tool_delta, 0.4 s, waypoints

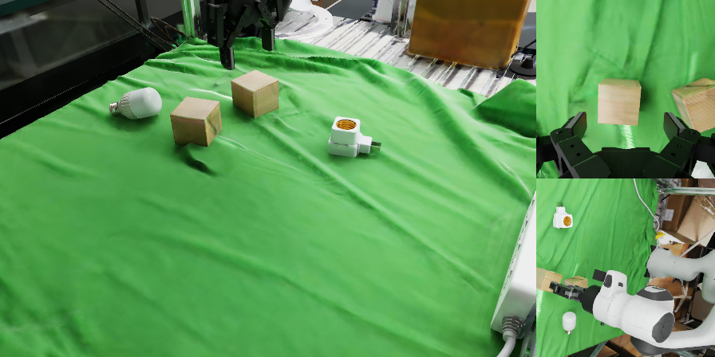R -41 308 715, 1 100 1, -68 1 -73, 85. Camera 418, -2 62 78, 100 3 0

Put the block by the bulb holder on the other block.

R502491508498501506501
